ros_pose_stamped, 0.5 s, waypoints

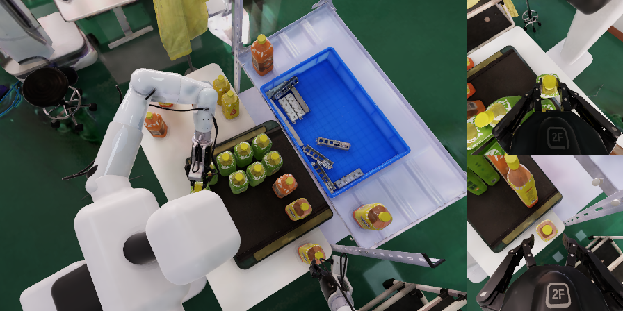R 503 -320 263, 26 34 -91, 79 -61 0, 65. L 195 161 265, -39 -51 -77, -80 60 1, 31. Camera 235 -75 1446, 13 24 -96, 89 -46 0
right_pose: {position: {x: 0.5028, y: -0.3201, z: 0.2632}, orientation: {x: -0.877, y: -0.428, z: -0.195, w: 0.097}}
right_gripper: {position: 0.0646}
left_pose: {position: {x: 0.1953, y: 0.1607, z: 0.2646}, orientation: {x: 0.424, y: -0.839, z: 0.147, w: 0.307}}
left_gripper: {position: 0.0313}

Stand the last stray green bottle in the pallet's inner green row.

right_pose: {position: {x: 0.5028, y: -0.3203, z: 0.2632}, orientation: {x: -0.877, y: -0.428, z: -0.195, w: 0.097}}
right_gripper: {position: 0.0656}
left_pose: {position: {x: 0.2745, y: 0.1323, z: 0.2690}, orientation: {x: 0.588, y: -0.733, z: 0.212, w: 0.269}}
left_gripper: {position: 0.0000}
